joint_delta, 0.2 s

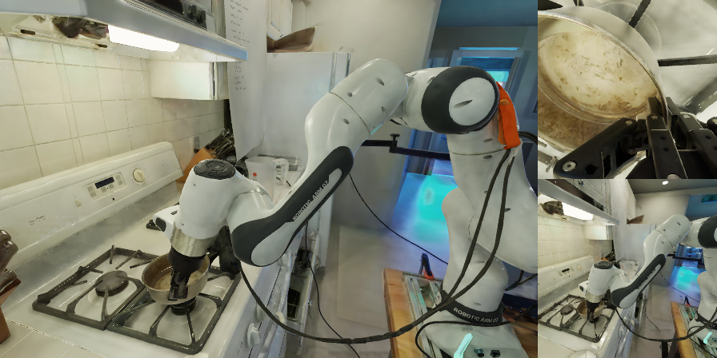R joints 19 25 2 -111 -23 153 6, 658 245 63, 35 -2 -94, -52 82 -21, 4. Camera 322 636 520, 28 -90 -33, -95 -31 4

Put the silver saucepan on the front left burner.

R524470476453465531556496
